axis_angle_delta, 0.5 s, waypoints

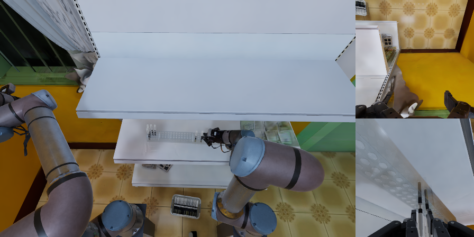R 457 -101 656, 40 62 -67, -83 56 2, 22. L 387 683 992, 48 1 -88, 1 100 2, 88. Camera -109 29 1656, 57 3 -82, 2 -100 -2

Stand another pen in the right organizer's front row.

right position: -4.5 4.6 0.9; rotation: 0.20 0.11 -0.97 1.4; gripper: 2.2
left position: 0.0 0.0 0.0
